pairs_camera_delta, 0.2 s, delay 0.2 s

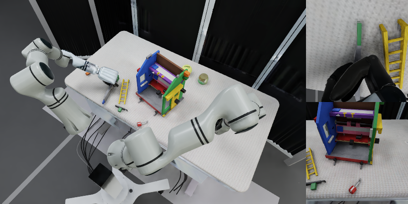R 268 47 943, -36 -68 64, 31 55 77, 27, tips -16 96 110, -32 120 134, -29 87 77, -41 86 60, -60 81 54. L -248 -101 1211, -4 65 76, 94 28 -19, 12, tips 15 97 106, 40 108 135, 36 84 80, 48 85 63, 64 81 53. Camera 976, 0 -55 -83

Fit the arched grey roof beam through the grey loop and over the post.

R: position x=+0 y=+0 z=+0 rotation rx=+0.0 ry=+0.0 rz=-0.1 grip=+7 thumb thumb_x=+0 thumb_y=+0 thumb_z=-1 middle middle_x=+0 middle_y=+0 middle_z=+0 | L: position x=+5 y=-16 z=-32 rotation rx=+1.2 ry=+0.6 rz=+1.2 grip=-12 thumb thumb_x=+0 thumb_y=+0 thumb_z=+0 little little_x=+0 little_y=+0 little_z=+0
